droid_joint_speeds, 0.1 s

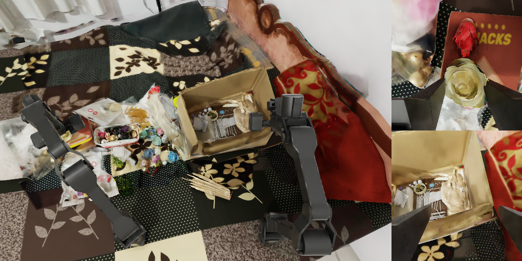R joints -1 71 74 -45 0 -1, 353 -257 289, 75 -1 -66, -1 -100 1, 86. L joints 40 126 123 -73 2 8, 371 558 153, 21 13 -97, 53 -85 1, 41. Camera -129 18 975, 53 0 -85, -2 -100 -1

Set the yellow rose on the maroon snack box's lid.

[0.00, 0.00, 0.00, 0.00, 0.00, 0.00, 0.00, 0.01, -0.01, -0.06, 0.05, 0.03, 0.02, 0.66]
